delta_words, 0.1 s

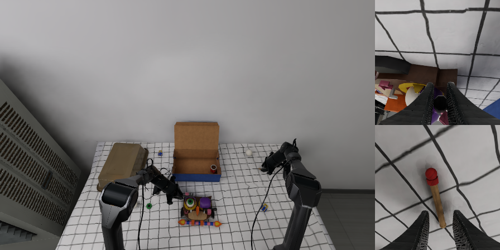R 450 912 519, -22 97 10, -41 0 -91, 23. L -34 894 350, 60 79 -14, 5 14 99, 13. Camera 936, 0 73 69, 100 0 0

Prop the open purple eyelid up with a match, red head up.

R left 4 down 6 away 1 tipaway 0 L right 0 close 6
